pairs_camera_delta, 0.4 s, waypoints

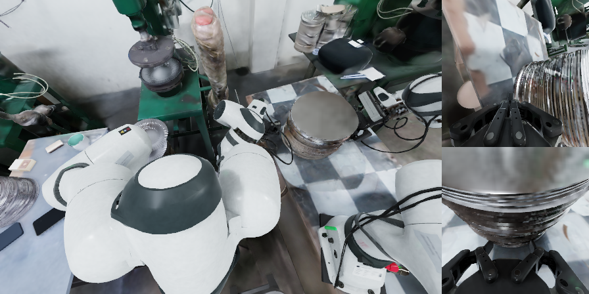R 510 -69 774, -61 40 68, -5 -88 48, 90. L 256 -66 798, 75 15 64, 66 -30 -69, 1. Camera 708, -10 -49 -87

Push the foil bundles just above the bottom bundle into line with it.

R: position x=-13 y=+6 z=-1 rotation rx=-0.6 ry=-1.6 rz=-0.1 | L: position x=+14 y=-1 z=+5 rotation rx=+0.4 ry=-0.1 rz=+0.0 grip=-1
